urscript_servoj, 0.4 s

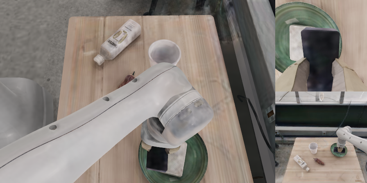R joints -23 49 54 71 -41 77 -47, 572 -230 117, 1 0 -100, -98 19 -1, 53. Camera 505 -377 731, 4 45 -89, 100 -7 0
servoj([-0.3999, 0.8633, 0.9475, 1.2443, -0.7089, 1.3469, -0.8237])
rq_move(170)

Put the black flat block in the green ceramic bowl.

servoj([-0.3090, 1.0024, 0.8600, 1.0564, -0.7327, 1.3552, -1.0148])
rq_move(207)
